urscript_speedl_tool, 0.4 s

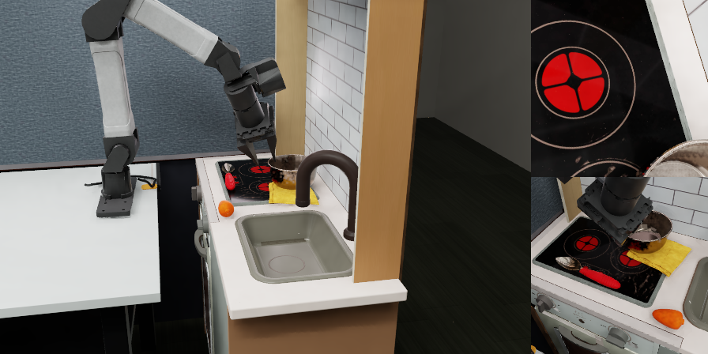R -2 431 1244, 29 83 48, 96 -28 -9, 38. Camera 496, 0 36 93, 100 0 0

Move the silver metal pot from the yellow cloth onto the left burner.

speedl(in_tool([-0.011, -0.003, 0.033, 0.00, 0.01, 0.00]), a=5)
rq_move(181)
